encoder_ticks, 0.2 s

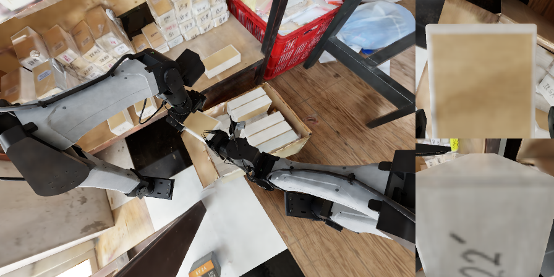R joints 66 100 34 47 8 94, 204 77 102, 51 80 -32, -20 -26 -95, 40. L joints -33 100 82 -69 -1 -91, 275 143 116, 4 0 -100, 85 -53 4, 98. Camera 54 -10 567, 29 17 -94, 10 -98 -15
2801,3181,2432,2580,2143,3121,40,1670,3189,2977,1260,2037,1009,98

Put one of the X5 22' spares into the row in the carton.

2802,3177,2442,2597,2146,3112,15,1679,3179,3045,1173,2030,1017,98
